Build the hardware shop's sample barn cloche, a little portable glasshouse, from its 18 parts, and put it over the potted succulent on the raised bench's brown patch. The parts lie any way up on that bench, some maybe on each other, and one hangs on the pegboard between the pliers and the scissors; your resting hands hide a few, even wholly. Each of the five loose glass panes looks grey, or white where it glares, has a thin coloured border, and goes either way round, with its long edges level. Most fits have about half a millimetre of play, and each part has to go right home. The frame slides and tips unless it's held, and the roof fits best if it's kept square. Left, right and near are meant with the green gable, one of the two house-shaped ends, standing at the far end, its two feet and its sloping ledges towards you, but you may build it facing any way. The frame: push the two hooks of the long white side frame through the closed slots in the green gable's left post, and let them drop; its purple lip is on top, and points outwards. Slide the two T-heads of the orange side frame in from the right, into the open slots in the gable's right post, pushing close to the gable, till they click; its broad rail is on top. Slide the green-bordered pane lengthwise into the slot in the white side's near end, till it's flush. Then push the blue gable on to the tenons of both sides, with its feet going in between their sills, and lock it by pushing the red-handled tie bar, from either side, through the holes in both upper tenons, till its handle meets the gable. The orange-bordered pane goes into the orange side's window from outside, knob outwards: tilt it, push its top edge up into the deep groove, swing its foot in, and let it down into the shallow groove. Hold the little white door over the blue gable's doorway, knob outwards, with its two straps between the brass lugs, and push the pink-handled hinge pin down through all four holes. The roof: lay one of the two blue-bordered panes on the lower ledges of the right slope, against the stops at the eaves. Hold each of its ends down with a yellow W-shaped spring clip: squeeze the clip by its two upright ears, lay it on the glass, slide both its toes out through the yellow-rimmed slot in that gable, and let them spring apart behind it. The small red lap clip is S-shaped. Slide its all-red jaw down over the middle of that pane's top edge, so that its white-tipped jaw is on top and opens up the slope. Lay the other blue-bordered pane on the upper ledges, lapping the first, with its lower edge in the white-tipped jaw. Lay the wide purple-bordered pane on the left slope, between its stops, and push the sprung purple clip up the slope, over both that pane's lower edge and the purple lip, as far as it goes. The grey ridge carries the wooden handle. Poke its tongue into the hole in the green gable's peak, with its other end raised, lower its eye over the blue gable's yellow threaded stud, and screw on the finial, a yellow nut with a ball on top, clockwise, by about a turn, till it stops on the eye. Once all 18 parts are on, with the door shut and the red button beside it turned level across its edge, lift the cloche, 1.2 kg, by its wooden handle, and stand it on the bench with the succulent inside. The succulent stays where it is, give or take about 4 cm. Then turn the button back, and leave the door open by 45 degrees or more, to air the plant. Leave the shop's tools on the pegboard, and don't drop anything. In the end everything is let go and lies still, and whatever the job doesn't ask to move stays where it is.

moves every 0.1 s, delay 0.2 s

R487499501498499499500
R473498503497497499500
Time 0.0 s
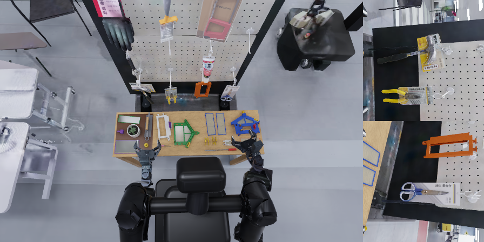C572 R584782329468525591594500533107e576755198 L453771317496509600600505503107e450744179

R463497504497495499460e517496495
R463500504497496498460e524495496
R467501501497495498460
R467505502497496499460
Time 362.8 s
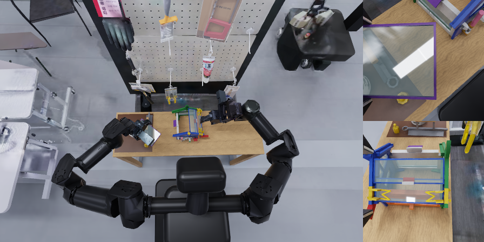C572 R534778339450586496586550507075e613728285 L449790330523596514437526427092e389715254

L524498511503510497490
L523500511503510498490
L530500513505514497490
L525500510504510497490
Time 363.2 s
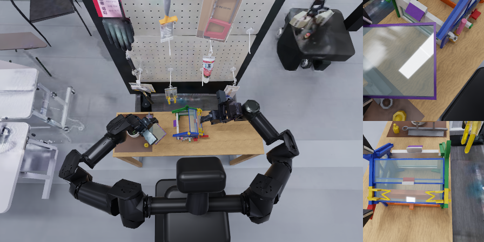C572 R534778339450586496586550507075e613728285 L460790335529594515426532441092e393720260

L523500511504510497490
L531501513504514496490
L525500510503510497490
L523500511504510497490
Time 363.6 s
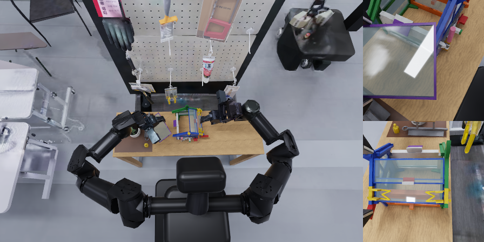C572 R534778339450586496586550507075e613728285 L470791339536592514419538455092e398724266

L530501513505514496490
L525500510503510497490
L523500511503510498490
L529501513505513497490
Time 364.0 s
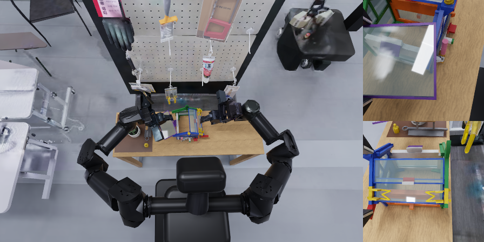C572 R534778339450586496586550507075e613728285 L479791343542590513415544470092e405727274

L525500511504510497490e522506517
L518501509502508498490
L518502509502508498490
L515501507502506498490
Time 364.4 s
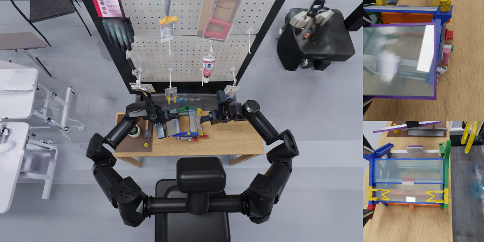C572 R534778339450586496586550507075e613728285 L489793347546588510413548486092e413728281

L511502505502504499490
L511503504502504499490
L510501502501503499490
L506502502
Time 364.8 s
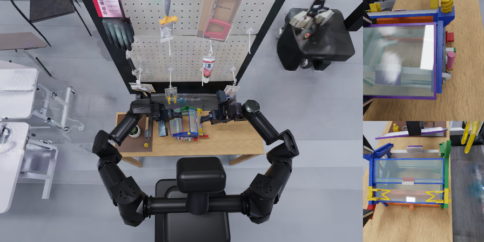C572 R534778339450586496586550507075e613728285 L494794349549587509413549494092e418728285

L506504501
L507505500
L506505501
L506505500
